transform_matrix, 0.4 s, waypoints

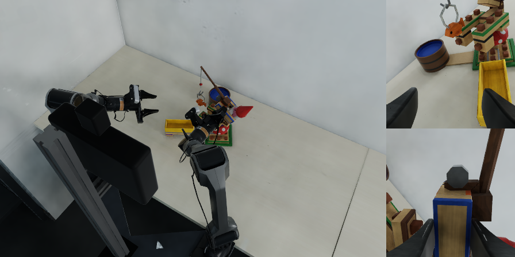R 408 -61 214, 100 -5 -7, 3 -54 84, 31. L 326 212 176, 72 -61 -32, -69 -62 -37, 57. Camera -346 -411 1176, 51 33 -79, 53 -85 -1
right matrix: 0.083 0.033 0.996 0.408 0.841 -0.538 -0.052 -0.061 0.534 0.842 -0.072 0.214; gripper: 0.031
left matrix: -0.030 -0.692 0.721 0.326 -0.489 -0.619 -0.614 0.212 0.872 -0.372 -0.320 0.176; gripper: 0.057

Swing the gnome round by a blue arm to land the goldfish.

right matrix: -0.072 0.125 0.990 0.413 0.846 -0.518 0.127 -0.067 0.528 0.846 -0.069 0.214; gripper: 0.026
left matrix: -0.032 -0.692 0.721 0.326 -0.490 -0.618 -0.615 0.212 0.871 -0.373 -0.319 0.176; gripper: 0.058
